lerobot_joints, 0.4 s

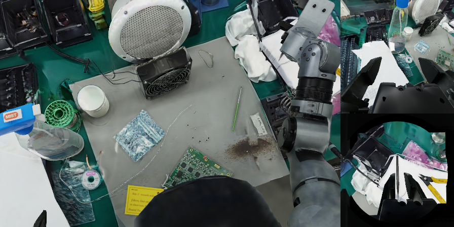R joints -58 -29 -32 32 36 61 -41, 375 -364 87, 46 -50 -74, -75 -66 -1, 18. L joints 14 38 75 -51 -14 78 -85, 156 281 185, 77 -30 -57, -34 -94 4, 82. Camera 113 26 714, 25 -8 -96, -29 -96 0
{"right_j1.pos": -57.8, "right_j2.pos": -29.0, "right_j3.pos": -32.5, "right_j4.pos": 32.0, "right_j5.pos": 36.5, "right_j6.pos": 61.0, "right_j7.pos": -40.7, "right_grip.pos": 22, "left_j1.pos": 14.0, "left_j2.pos": 38.5, "left_j3.pos": 75.4, "left_j4.pos": -50.7, "left_j5.pos": -14.1, "left_j6.pos": 77.6, "left_j7.pos": -84.5, "left_grip.pos": 100}

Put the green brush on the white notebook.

{"right_j1.pos": -57.8, "right_j2.pos": -29.1, "right_j3.pos": -32.5, "right_j4.pos": 31.5, "right_j5.pos": 36.8, "right_j6.pos": 61.0, "right_j7.pos": -40.7, "right_grip.pos": 22, "left_j1.pos": 14.0, "left_j2.pos": 38.5, "left_j3.pos": 75.4, "left_j4.pos": -50.7, "left_j5.pos": -14.1, "left_j6.pos": 77.6, "left_j7.pos": -84.5, "left_grip.pos": 100}
